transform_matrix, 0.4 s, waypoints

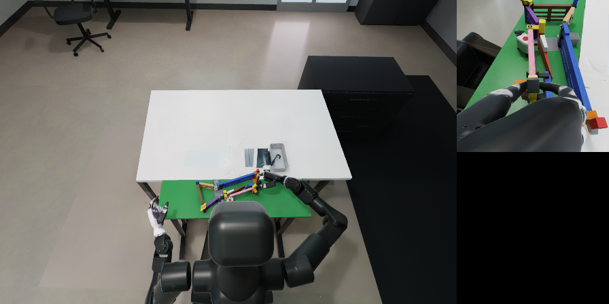R 454 -153 117, -21 76 -61, 96 26 0, 13, tips 3 95 165, 2 129 184, -10 96 122, -27 101 119, -48 106 117. L 360 342 168, 77 -49 41, 55 83 -3, 53, tips -5 91 166, -4 160 173, 7 110 114, 24 113 115, 42 111 114. Camera -88 40 1249, 56 -3 -83, -4 -100 1
right matrix: -0.163 0.965 -0.208 0.454 0.591 0.264 0.763 -0.153 0.790 0.001 -0.612 0.117; gripper: 0.013; thumb: 0.003 0.095 0.165; index: 0.002 0.129 0.184; middle: -0.010 0.096 0.122; ring: -0.027 0.101 0.119; little: -0.048 0.106 0.117
left matrix: 0.326 0.551 0.768 0.360 -0.248 0.834 -0.493 0.342 -0.912 -0.029 0.409 0.168; gripper: 0.053; thumb: -0.005 0.091 0.166; index: -0.004 0.160 0.173; middle: 0.007 0.110 0.114; ring: 0.024 0.113 0.115; little: 0.042 0.111 0.114

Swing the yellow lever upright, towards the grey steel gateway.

right matrix: -0.178 0.963 -0.204 0.453 0.627 0.271 0.730 -0.148 0.758 0.002 -0.652 0.117; gripper: 0.000
left matrix: 0.327 0.553 0.767 0.360 -0.248 0.833 -0.495 0.342 -0.912 -0.028 0.409 0.168; gripper: 0.057; thumb: -0.005 0.092 0.166; index: -0.004 0.159 0.173
